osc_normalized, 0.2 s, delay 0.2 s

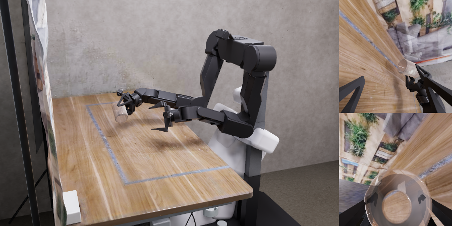R 596 -164 129, 87 43 -25, -3 -46 -89, 67. L 480 43 137, 89 -43 -18, -4 -46 89, 99. Camera 1004 1677 791, -33 -88 -34, -94 35 0

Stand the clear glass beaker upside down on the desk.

[-0.057, 0.130, 0.004, 0.135, 0.003, -0.007, 0.46, 0.027, -0.044, 0.016, -0.173, -0.001, -0.026, -0.99]
